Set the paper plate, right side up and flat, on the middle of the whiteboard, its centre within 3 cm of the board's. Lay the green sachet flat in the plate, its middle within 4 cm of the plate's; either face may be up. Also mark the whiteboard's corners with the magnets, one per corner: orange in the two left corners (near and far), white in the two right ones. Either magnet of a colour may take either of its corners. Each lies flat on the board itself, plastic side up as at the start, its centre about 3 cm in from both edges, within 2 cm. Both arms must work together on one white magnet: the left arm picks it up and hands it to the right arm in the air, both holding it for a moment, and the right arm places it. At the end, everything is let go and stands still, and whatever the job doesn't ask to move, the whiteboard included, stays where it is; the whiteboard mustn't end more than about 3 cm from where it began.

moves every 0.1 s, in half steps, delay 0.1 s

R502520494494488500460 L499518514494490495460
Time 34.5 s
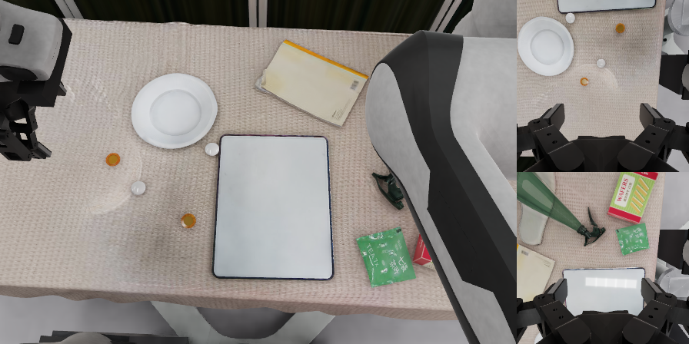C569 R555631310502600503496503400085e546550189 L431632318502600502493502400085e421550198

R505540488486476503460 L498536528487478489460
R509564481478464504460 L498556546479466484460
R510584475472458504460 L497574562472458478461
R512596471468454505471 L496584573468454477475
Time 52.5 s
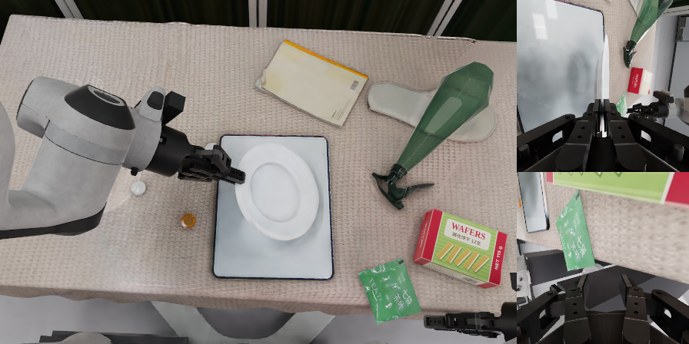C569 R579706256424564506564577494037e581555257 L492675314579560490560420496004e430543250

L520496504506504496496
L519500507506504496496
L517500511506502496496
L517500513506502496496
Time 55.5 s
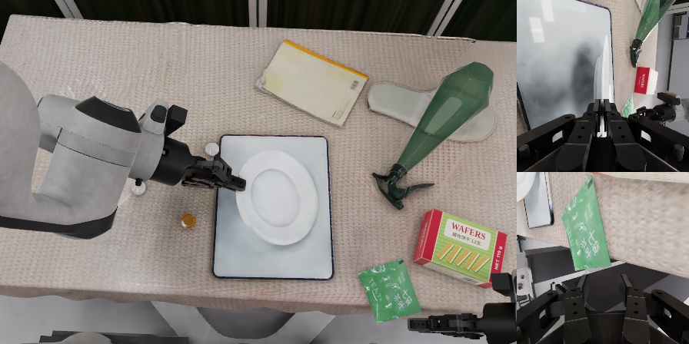C569 R571706255423564504564577495037e578553256 L492684314581558490557418492004e431546261

R456502522504506498500 L477578510
R461502519504506498500 L483570509498500504514
R463502519 L489560507
R473504518 L492552505498500504509
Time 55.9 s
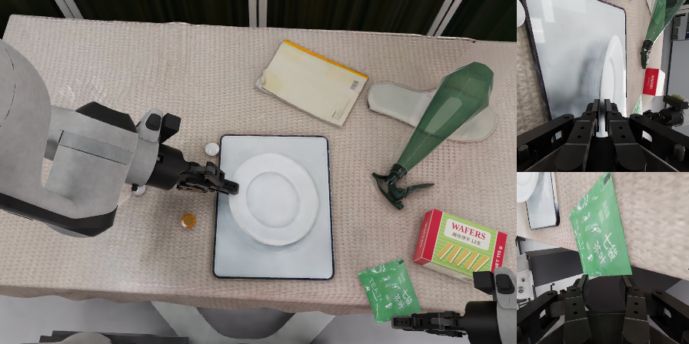C569 R564706256423564504564577495037e576552255 L488692315581557491557418493010e432549270

R483504517 L494544502
R493504517 L496532504500500504504
R497502516 L495526506500500504507
R497502516502504500493 L477516508500500504507
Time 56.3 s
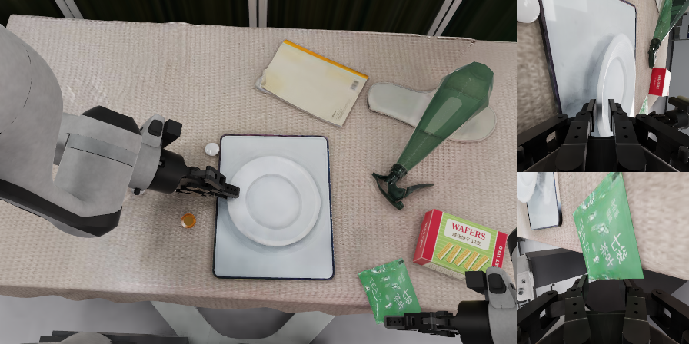C569 R562706257424564505564576494037e575551255 L488697315581558490557418493022e432552274

R497500512502502500493 L457508512
R499500508502500500487 L439492511501500512500
R500498504502500500493 L428476508502502520500
R502498504502500500488 L424458504503500534540
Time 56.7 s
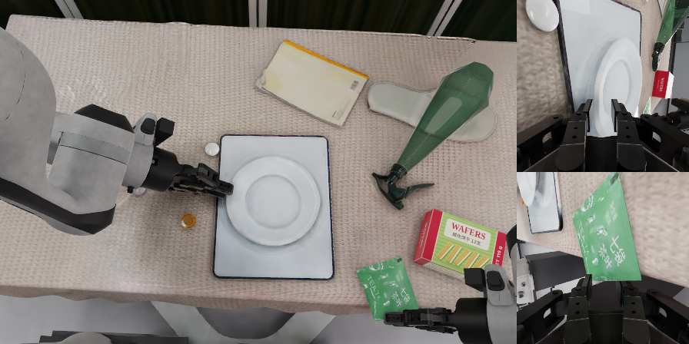C569 R561706258424564506564576494026e574551255 L483697317580559492559419493022e431552274

R502496502502502500494 L424438502502498544540
R502494502500502500488 L419440494502498548540
R500490500500500500493 L413448489504496550540
R500488500500500500486 L409466485504496550538
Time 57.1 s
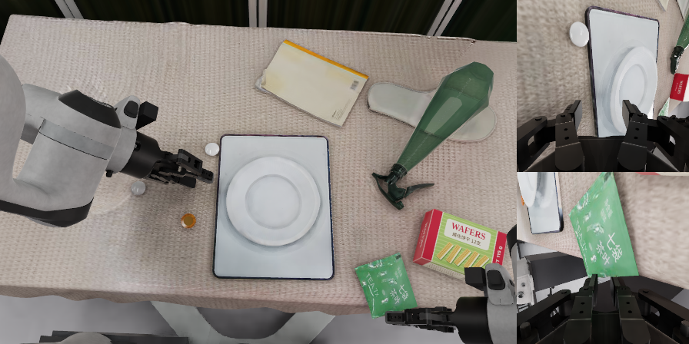C569 R561706258424565506564576495011e574551254 L470692321566575493574434493058e429547264

R502484498500500500492 L404484484504496550527
R502480496498500500491 L405496486502496550515
R504478496 L405502490502496550500
R505472494 L407510493504496550500
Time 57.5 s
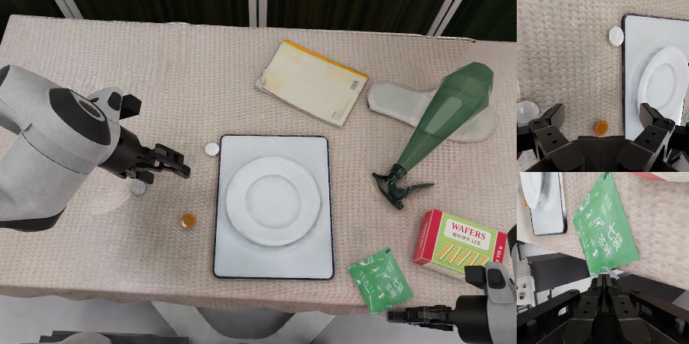C569 R561704259424565507564576495002e573550252 L458692321549587495587451493084e428544255

R503468492 L411516497506494552500
R501454508 L423526496506494550500
R500444524 L439532495506494548500
R498432544 L459536495505496542500
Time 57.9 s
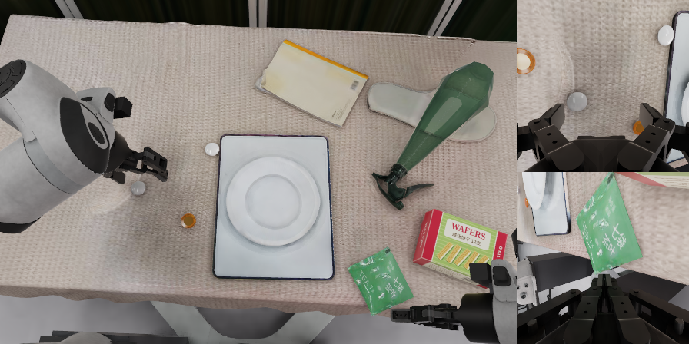C569 R562701260425566506565575494001e570547246 L445695321526597497596474495084e428544254

R497424558 L476542498505496536500
R489426567500498506499 L488542499504498530500
R486432571500494506499 L494542500504498524500
R480444574499490508499 L500538502503498518500
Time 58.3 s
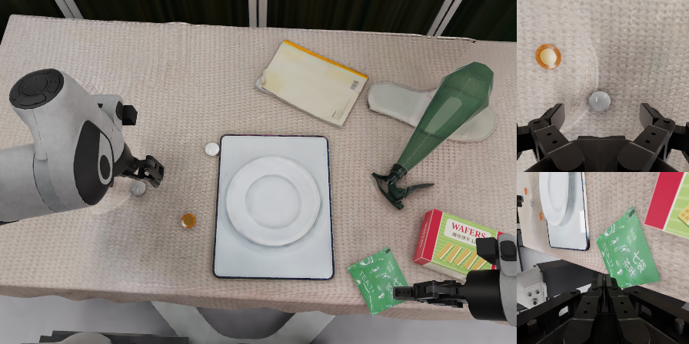C569 R561692269424565508565576494001e564543236 L440700320508600498600492496084e429545258

R480454578497490508499 L500532504505498516500
R473462582495490508499 L504522506505498510500
R469468583495488510499 L506512505504498506500
R456476578495488510499 L511506507
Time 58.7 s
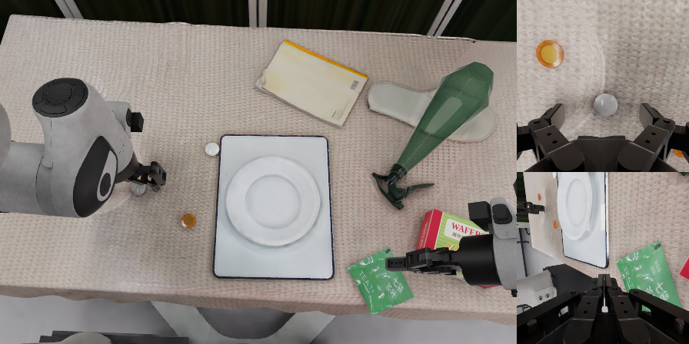C569 R556684282423563505563578498001e560542233 L439704320501600498600499497084e429546263

R446482571495488512499 L509502509506500504500
R436494557493488513499 L509502509506500504500
R428502548493488513499 L509502509
R423510536493490511499 L508504505
